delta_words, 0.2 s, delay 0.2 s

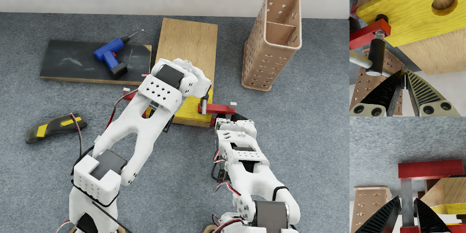R 124 513 233, 7 70 71, -100 4 6, 11. L 54 440 282, 32 81 50, -85 1 53, 0. Camera 560, 5 91 42, 100 -5 0

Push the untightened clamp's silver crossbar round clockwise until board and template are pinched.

R right 0 tipaway 0 close 11 L right 28 down 3 near 5 cw 4
